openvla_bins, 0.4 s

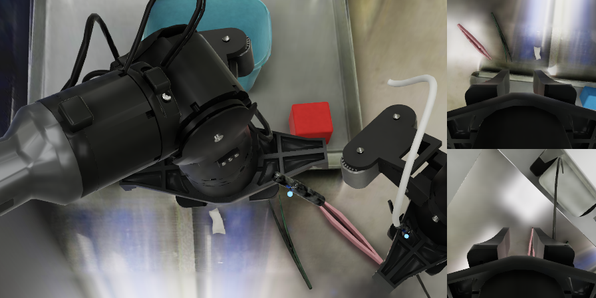R 188 87 673, -3 40 92, -72 62 -30, 32. L 9 34 627, 14 30 94, -99 11 11, 31. Camera 713, 3 -39 -92

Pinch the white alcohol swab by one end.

128 128 128 128 128 128 96 126 144 149 117 111 118 95
